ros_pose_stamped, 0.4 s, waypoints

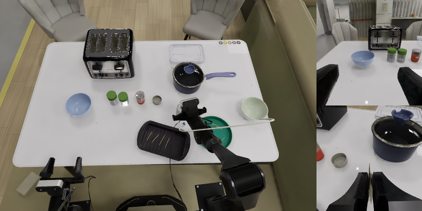R 428 -200 129, 84 18 -51, 22 -98 1, 3. L 186 296 185, 100 -1 -7, -1 -100 -5, 82. Camera 5 -46 975, 45 -3 -89, -6 -100 1
right_pose: {position: {x: 0.4277, y: -0.1996, z: 0.1294}, orientation: {x: -0.864, y: -0.097, z: -0.491, w: 0.049}}
right_gripper: {position: 0.0029}
left_pose: {position: {x: 0.1857, y: 0.2959, z: 0.1850}, orientation: {x: -0.731, y: 0.021, z: -0.682, w: 0.012}}
left_gripper: {position: 0.0818}

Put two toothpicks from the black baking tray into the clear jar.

right_pose: {position: {x: 0.4532, y: -0.1910, z: 0.1144}, orientation: {x: -0.859, y: -0.098, z: -0.500, w: 0.051}}
right_gripper: {position: 0.0000}
